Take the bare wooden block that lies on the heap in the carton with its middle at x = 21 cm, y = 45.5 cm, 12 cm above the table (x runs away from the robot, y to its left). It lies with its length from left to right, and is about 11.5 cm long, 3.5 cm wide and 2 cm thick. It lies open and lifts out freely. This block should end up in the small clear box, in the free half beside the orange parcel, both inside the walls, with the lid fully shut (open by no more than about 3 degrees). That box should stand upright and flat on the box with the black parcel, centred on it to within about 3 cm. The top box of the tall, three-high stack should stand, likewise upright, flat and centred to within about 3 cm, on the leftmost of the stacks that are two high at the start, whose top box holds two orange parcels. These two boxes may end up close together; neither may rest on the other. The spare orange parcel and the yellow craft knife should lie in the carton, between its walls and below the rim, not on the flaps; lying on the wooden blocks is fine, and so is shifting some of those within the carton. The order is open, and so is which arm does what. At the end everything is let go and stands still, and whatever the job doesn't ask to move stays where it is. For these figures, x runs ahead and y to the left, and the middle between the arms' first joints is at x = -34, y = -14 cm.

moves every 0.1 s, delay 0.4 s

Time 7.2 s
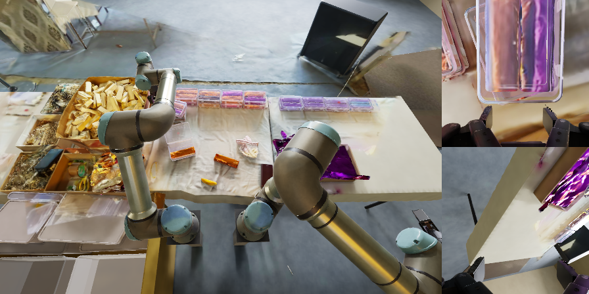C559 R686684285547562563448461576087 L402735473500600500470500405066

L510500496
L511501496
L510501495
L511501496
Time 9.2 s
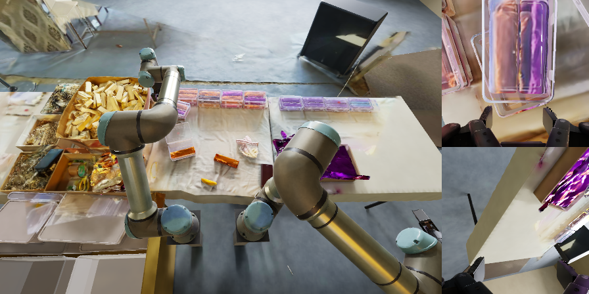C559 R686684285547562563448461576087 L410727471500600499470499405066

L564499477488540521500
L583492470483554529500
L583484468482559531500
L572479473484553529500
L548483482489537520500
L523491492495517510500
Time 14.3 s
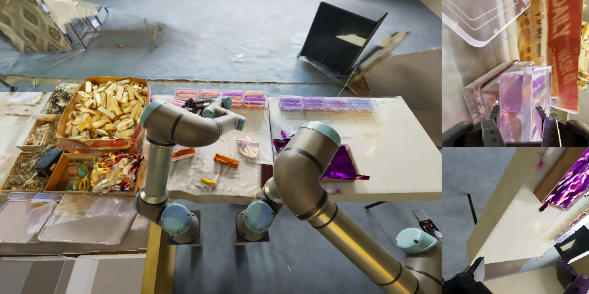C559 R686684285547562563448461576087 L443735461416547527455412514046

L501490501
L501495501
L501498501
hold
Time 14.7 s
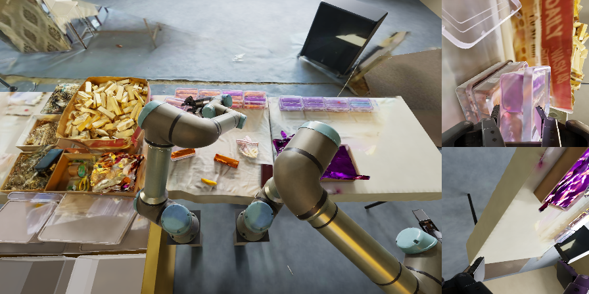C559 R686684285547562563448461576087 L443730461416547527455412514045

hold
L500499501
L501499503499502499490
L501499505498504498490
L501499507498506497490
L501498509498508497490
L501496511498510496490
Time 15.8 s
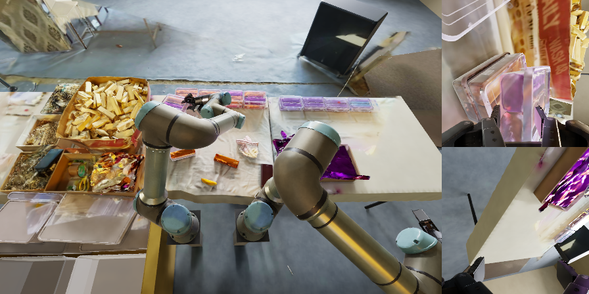C559 R686684285547562563448461576087 L444728465421551535453414521045

L499482510501515500490
L498480509501515501490
L498479507502514502490
L497479506503512503490
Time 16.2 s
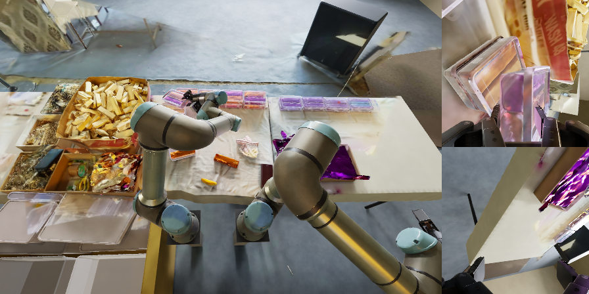C559 R686684285547562563448461576087 L444723470431554549456416530045

L497480503503511504490
L496483501503509503490
L497487501502507502490
L498492500502504501490
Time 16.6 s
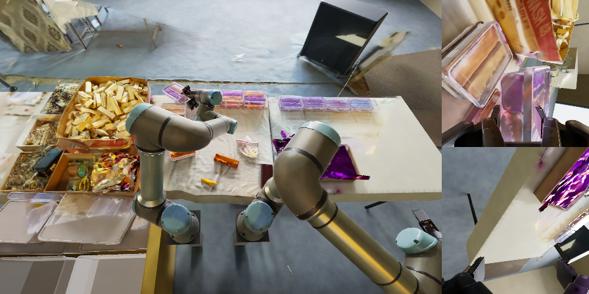C559 R686684285547562563448461576087 L444716473439551560462414535045

L499496500
hold
hold
hold
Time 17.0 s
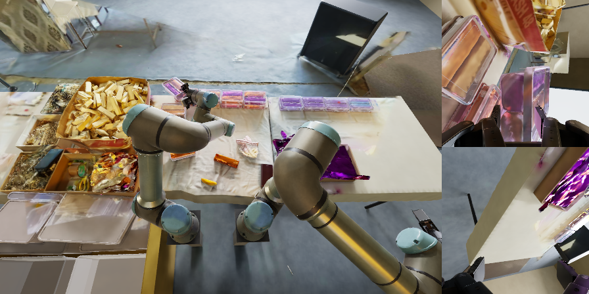C559 R686684285547562563448461576087 L443711473443547567469412535045

hold
L501506506499502500490
L504520522498508499490
L508537541497515499490
L509546551498520500490
L508543548500519501490
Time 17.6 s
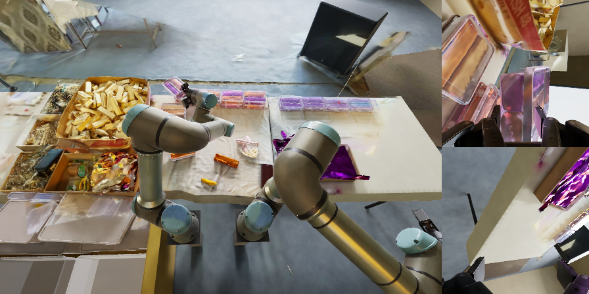C559 R686684285547562563448461576087 L443711474444547568469412535045

L504531533501514501490
L502515516501507501490
L500505504
hold
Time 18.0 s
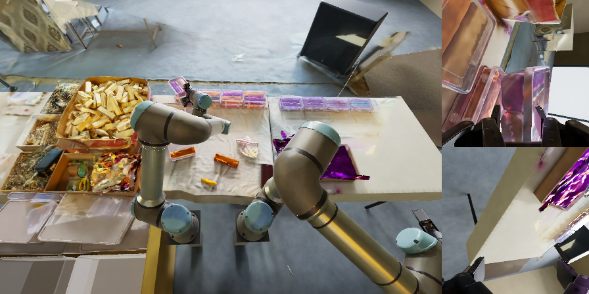C559 R686684285547562563448461576087 L446726491461548578478413543045

hold
hold
hold
L500507500
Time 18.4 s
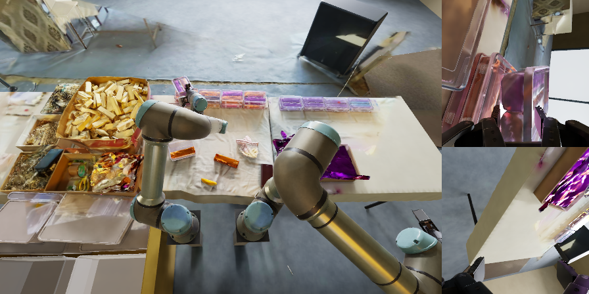C559 R686684285547562563448461576087 L446728493464548580481412543045

L500512500
L500516500
L500516499
L500513499
L500511499
L500505500500500500514
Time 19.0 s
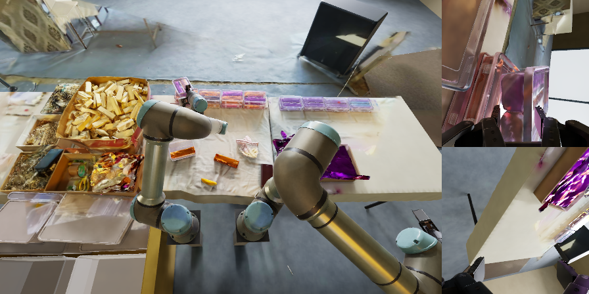C559 R686684285547562563448461576087 L446731494464548580481412543045

L500501501500500500513
L500500501499500500513
L500498502500500500508
L500498498
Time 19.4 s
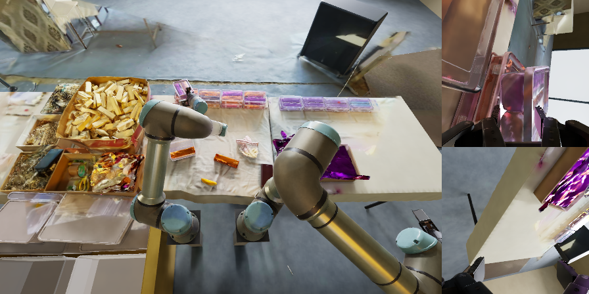C559 R686684285547562563448461576087 L446735493464547580480412543048

L502497495
L503500491
L504499491
L504496490
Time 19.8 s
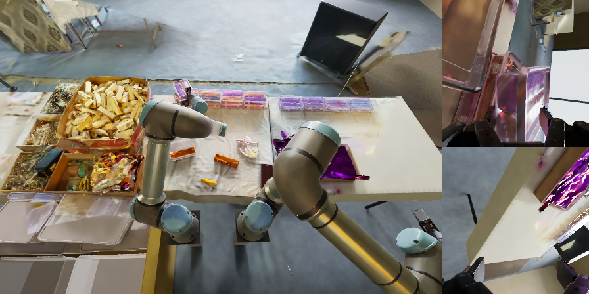C559 R686684285547562563448461576087 L446734494464547580480412543058

L504492490
L505489490500500500509
L504489490499500500509
L504487491500500500509
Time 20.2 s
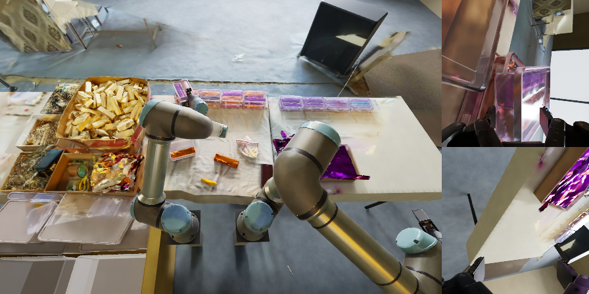C559 R686684285547562563448461576087 L447734491464547580481412543058

L503486492
L503485494
L502485494
L502485494
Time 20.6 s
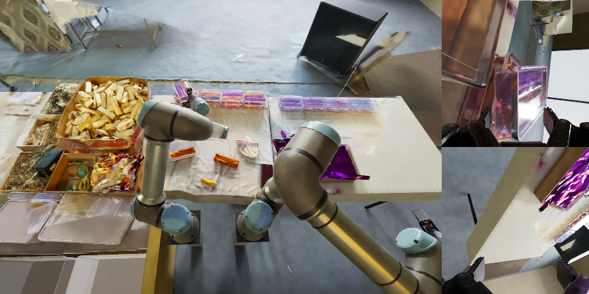C559 R686684285547562563448461576087 L448730487464548580481412544067

L502485494
L502490496
L501495498
hold
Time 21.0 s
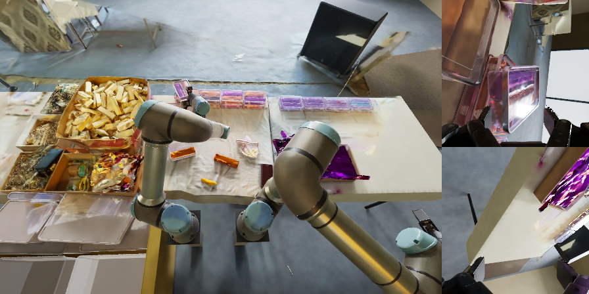C559 R686684285547562563448461576087 L449725485464547580481412543068

hold
hold
L501499494497502500500
L501499479491506503500
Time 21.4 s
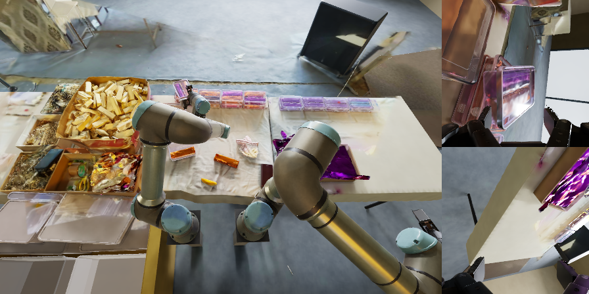C559 R686684285547562563448461576087 L450723484464547580481412543068

L500499457483511505500
L498502432476516507500
L496507412472519507500
L493513399471520506500
L491517398473518504500
L491518410478515502500
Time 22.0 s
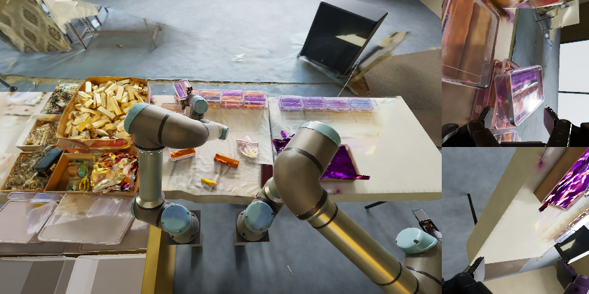C559 R686684285547562563448461576087 L450723467472563572493424564068

L494514439485510501500
L497507472493505501500
L499502493
hold
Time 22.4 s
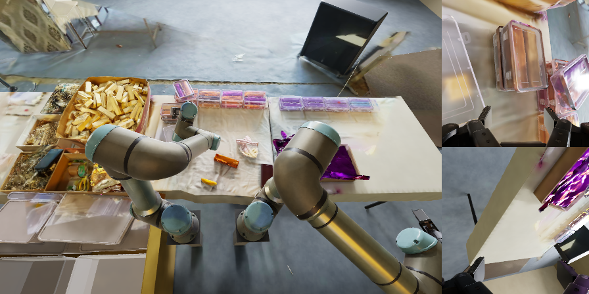C559 R686684285547562563448461576087 L449728435482582555511446584068

hold
hold
L498506494497498498500
L494521477489493494500
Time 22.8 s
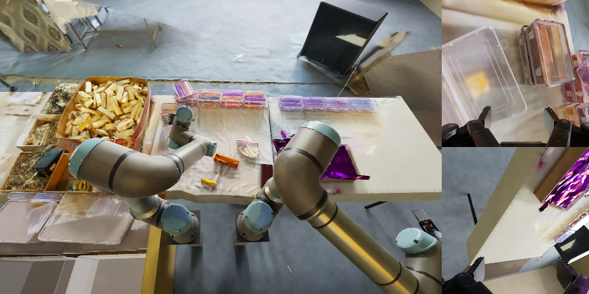C559 R686684285547562563448461576087 L449730428484585551515451586068

L489538452479485488500
L486545430471478484500
L488541420468474484500
L492529425470475487500
L496517447479481491500
L498506476491490496500
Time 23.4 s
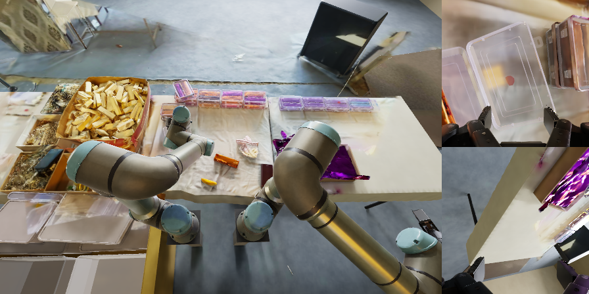C559 R686684285547562563448461576087 L446741414490595529496470595068

L500501495498497499500
hold
hold
hold
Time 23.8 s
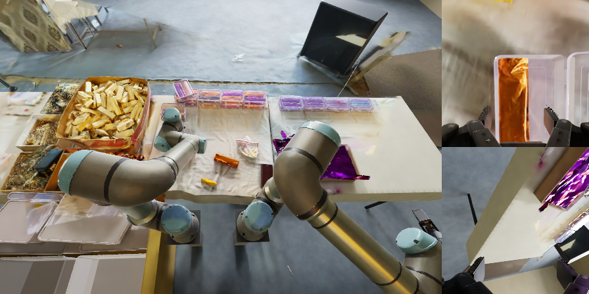C559 R686684285547562563448461576087 L445749393500600500469500595068

hold
L500505500
L500511500
L500515500
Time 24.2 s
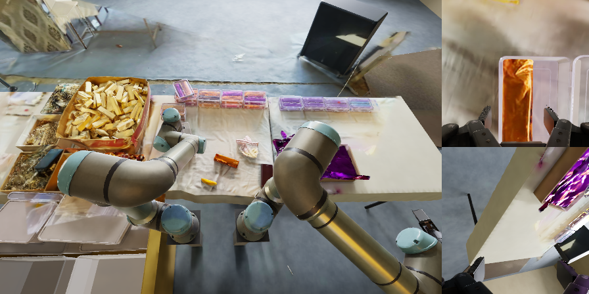C559 R686684285547562563448461576087 L445750393500600500469500595068

L500515500
L500515500
L500515500
L500510499
L500508499
L500508499
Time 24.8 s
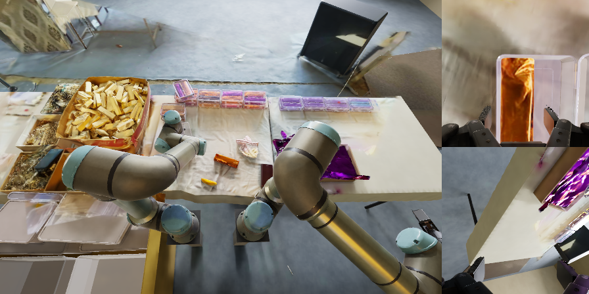C559 R686684285547562563448461576087 L445754393500600500469500595068

L500508500500501500460
L500505499500501500460
L500502499500501500460
L500501499500500500460
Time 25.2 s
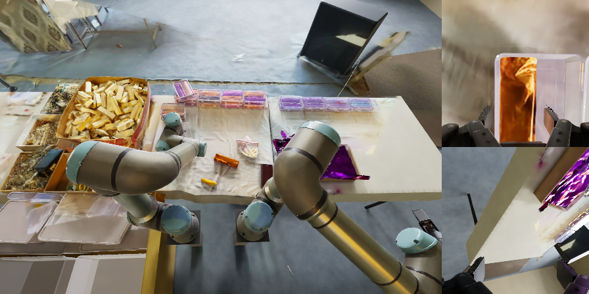C559 R686684285547562563448461576087 L445758393500600500469500595068

L500501499500500500460
L500500499500500500460
L500496499500500500460
L500491499
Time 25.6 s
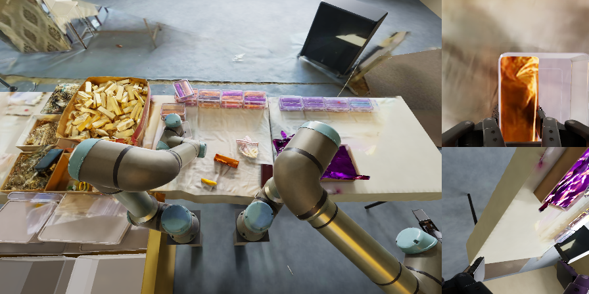C559 R686684285547562563448461576087 L445759393500600500470500595044

L500487500
L500486501
L500486501
L500486501
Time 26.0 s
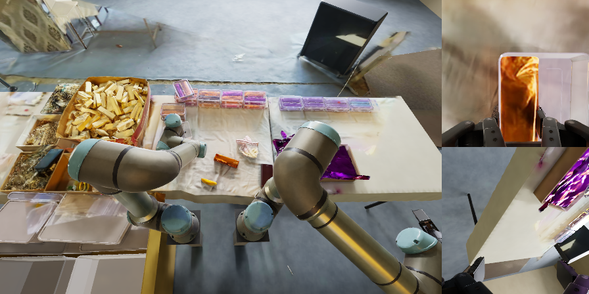C559 R686684285547562563448461576087 L445758392500600500470500595044

L500486500
L500486500
L500491500
L500496501
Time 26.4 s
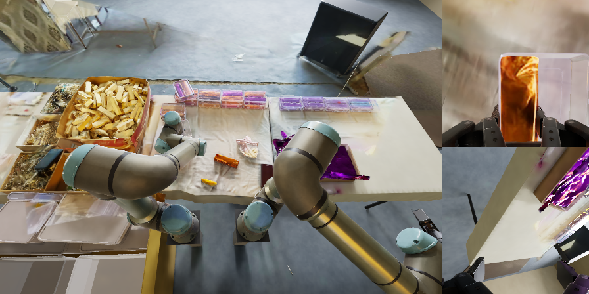C559 R686684285547562563448461576087 L445752393500600500470500595044

hold
hold
L500499503
L502496509500499500490
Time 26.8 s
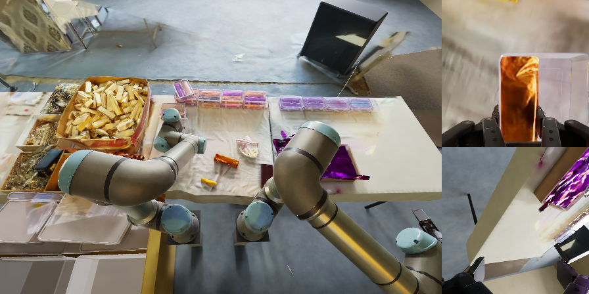C559 R686684285547562563448461576087 L445750393500600500470500595044

L505493518500498500490
L508489528500496500490
L511487538500496500490
L514484547500495500490
L517482554500494500490
L519480560500493500490
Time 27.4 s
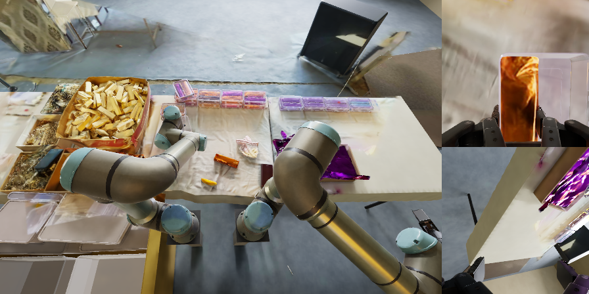C559 R686684285547562563448461576087 L447747400500600500467500594044

L521479564499493500490
L521479567499493500490
L523479570500492500490
L523480571500491500490
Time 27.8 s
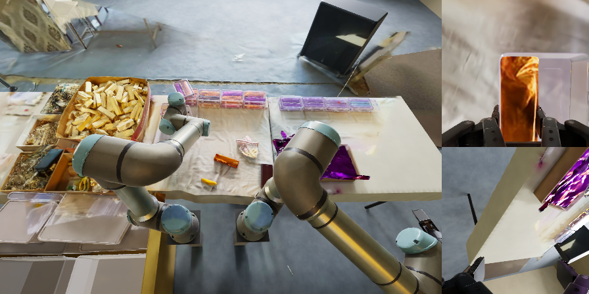C559 R686684285547562563448461576087 L451741418500600501461499592044

L524481572500491500490
L524483571500490500490
L524485568500490500490
L524487564499490500490
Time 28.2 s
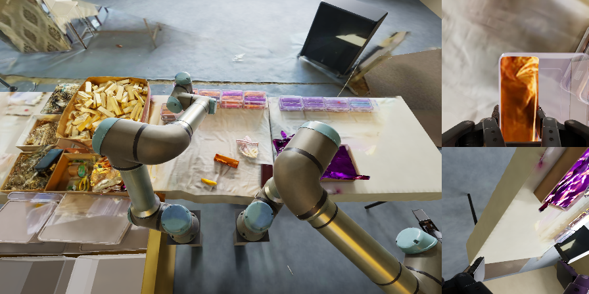C559 R686684285547562563448461576087 L459732446500600500451500587044

L522489561499491500490
L522492557500491500490
L520495551500491500490
L519496546500491500490
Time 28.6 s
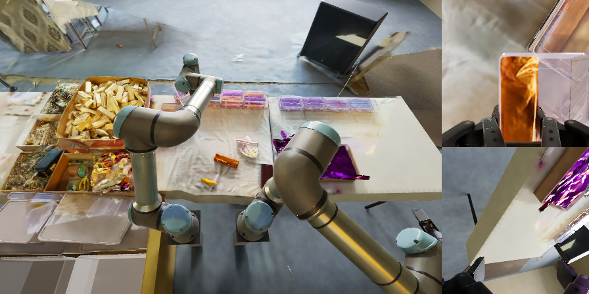C559 R686684285547562563448461576087 L466726469500600500442500581044

L517498541500491500490
L515500535500492500490
L514502530500492500490
L512503525499493500490
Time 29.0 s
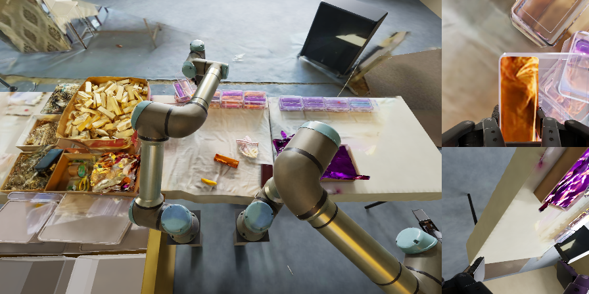C559 R686684285547562563448461576087 L473723489500600500433500574044

L510505520499493500490
L508504516499494500490
L507505512500495501490
L506504509500496501490
